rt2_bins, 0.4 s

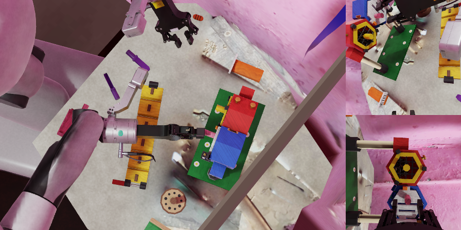R 461 -23 159, 97 26 2, -2 0 100, 37. L 364 193 110, 61 -40 -69, -80 -32 -51, 26. Camera 459 -202 1343, -5 17 -98, 96 29 0

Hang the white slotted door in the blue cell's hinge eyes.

0 127 133 128 129 130 113 73 128 128 128 128 128 128 158
